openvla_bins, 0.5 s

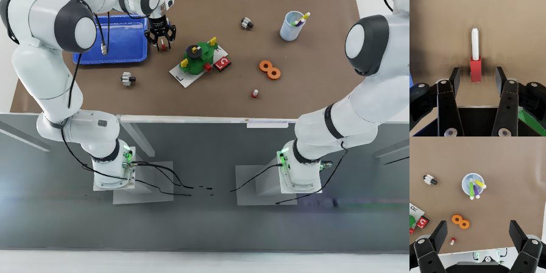R 425 -591 868, -1 31 95, 99 14 -3, 88. L -189 -413 1168, 5 54 84, 98 -20 7, 50. Camera 1001, 1 -31 -95

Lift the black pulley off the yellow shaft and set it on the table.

128 128 128 128 128 128 255 147 115 81 128 128 128 255
